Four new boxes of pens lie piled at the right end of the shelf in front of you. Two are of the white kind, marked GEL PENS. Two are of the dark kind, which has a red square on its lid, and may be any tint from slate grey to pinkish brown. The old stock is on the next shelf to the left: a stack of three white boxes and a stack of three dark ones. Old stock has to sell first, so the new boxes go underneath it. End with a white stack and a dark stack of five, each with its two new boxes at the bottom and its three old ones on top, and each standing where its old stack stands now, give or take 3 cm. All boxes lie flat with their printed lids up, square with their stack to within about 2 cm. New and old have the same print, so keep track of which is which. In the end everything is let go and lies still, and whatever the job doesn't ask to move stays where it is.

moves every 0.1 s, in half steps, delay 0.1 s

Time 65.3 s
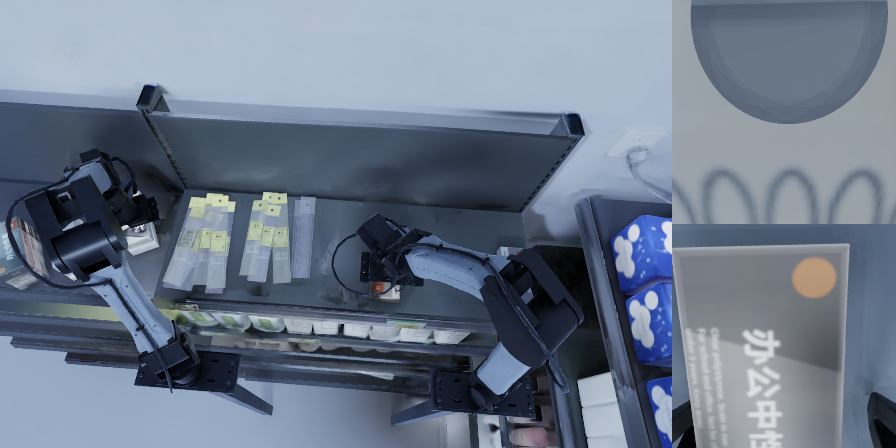C562 R533729338500597523600501494092 L377735367498600505592500539088

L498496502
hold
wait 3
R500480502 L502480498
R500460502 L505460495
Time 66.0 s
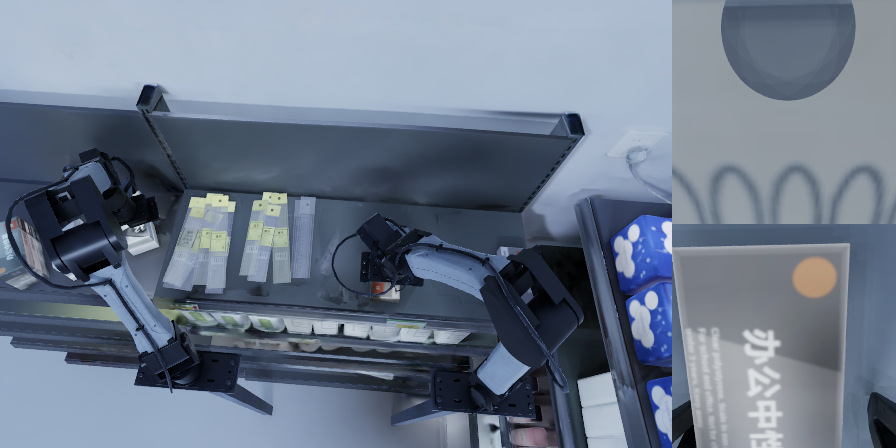C562 R533729338500597523600501494092 L376735367498600504592500539088

R500424502 L505424495
R500400502 L503392496
R517402494 L500366500506500503500
R534420487495500495500 L503362496
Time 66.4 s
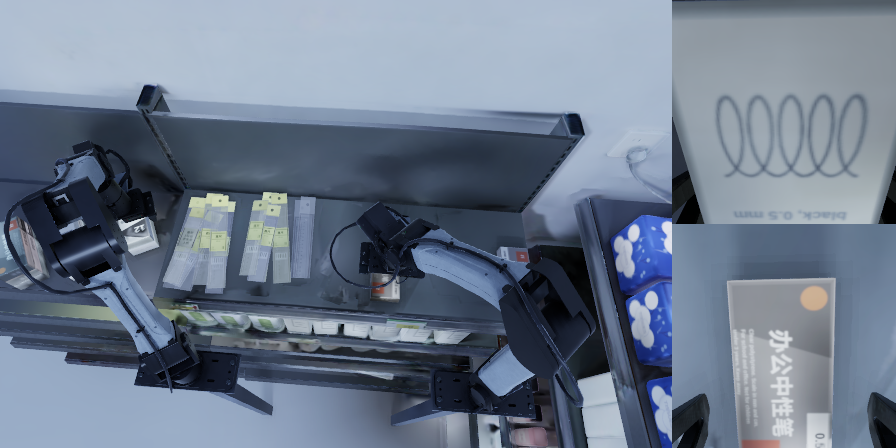C562 R531717340498596527600504494092 L376725368498600505592500539088

R568456479491498491500 L500384484
R586478480491496491500 L495408475
R597496485493496493500 L473440464492496497500
R598512481491492495500 L453460459492494497500
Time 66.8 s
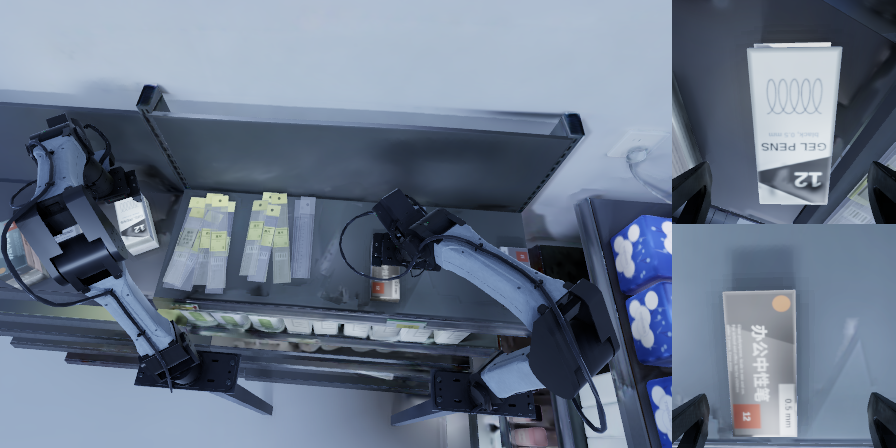C562 R539707340499596528600503494092 L374708369496600508592500539088

R592522478490488497500 L440482455494494497500
R586526480490486499500 L434500454494494497500
R579524483492484501500 L437518457494496497500
R574522488494482503500 L437526463495496495500
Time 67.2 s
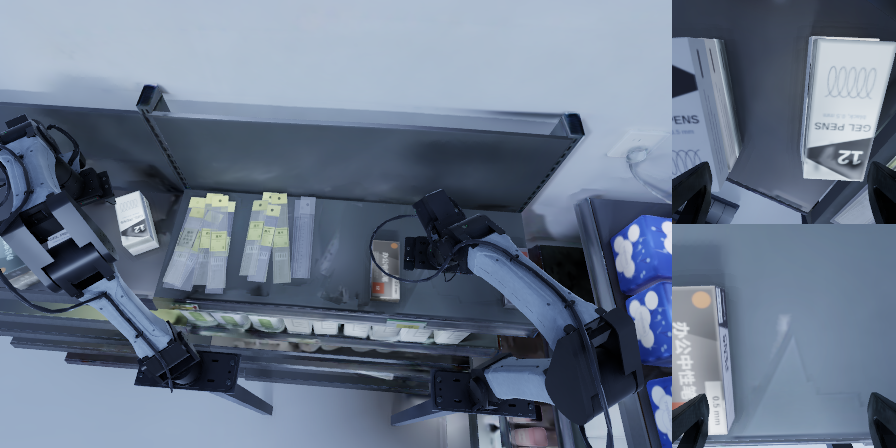C562 R555708337502597526600500494092 L363702362496600507590501545088

R574522490495482503500 L436524469496498497500
R572522492497480504500 L431522470498496498500
R570520492497480504500 L433520471
R569520496497478506500 L433522471498498498500
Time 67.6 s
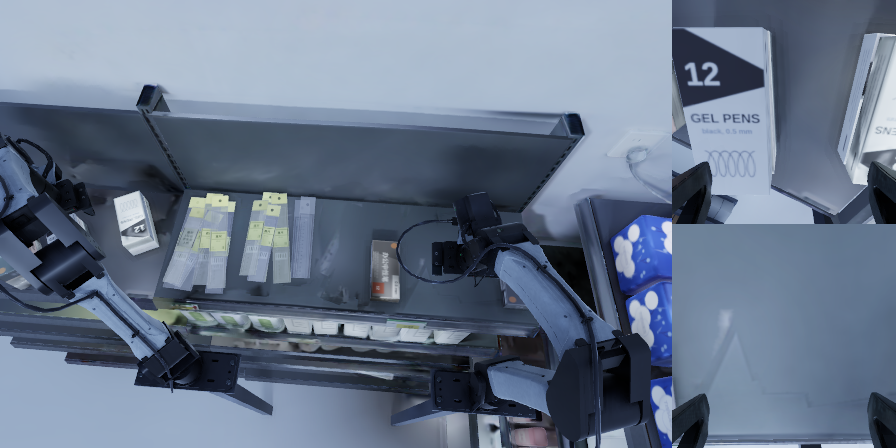C562 R572710335502597524600499497092 L350705355496600506587501549088

R569520496499478506500 L445520476
R569520496499478506500 L456520480498500498500
R568520493499478506500 L479516489
R567518497501478506500 L494512497
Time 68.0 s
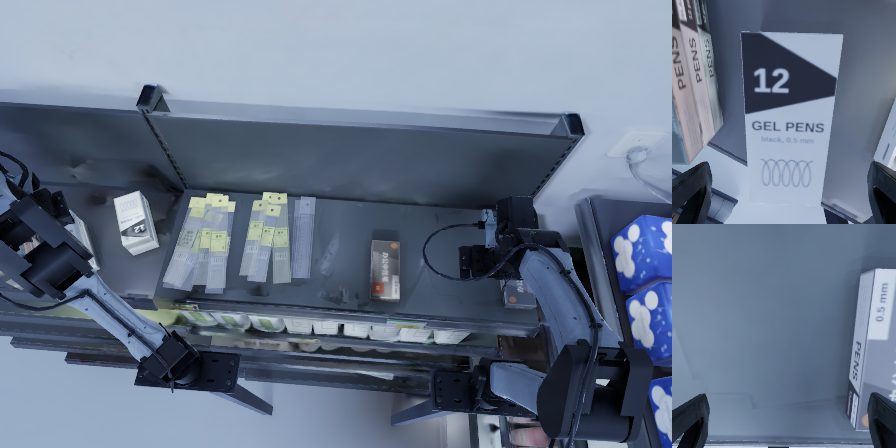C562 R586711334501597523600499500092 L341706351496600505586501551088

R567522497501478508500 L502510502
R561524496499478508500 L503510505
R538524499499480508500 L503512505
R530518504501482508500 L503512505
